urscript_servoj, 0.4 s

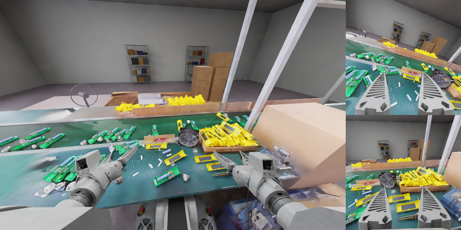R joints -143 4 9 -166 5 -25 8, 212 -253 217, 93 2 -37, 2 -100 0, 119. L joints 140 -17 -10 -167 -17 30 -10, 218 266 225, 94 2 -35, 13 -95 30, 119. Base. Head 0 30. Camera -120 24 636, 86 0 -51, 0 -100 1
servoj([-2.5026, 0.0697, 0.1522, -2.9016, 0.0804, -0.4278, 0.1358]) # right
rq_move(2) # right
servoj([2.4521, -0.2989, -0.1672, -2.9188, -0.2949, 0.5229, -0.1790]) # left
rq_move(3) # left
set_base([0.000, 0.000, 0.0000])
set_head([0.0000, 0.5259])

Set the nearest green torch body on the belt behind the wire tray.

set_base([0.021, 0.000, 0.0000])
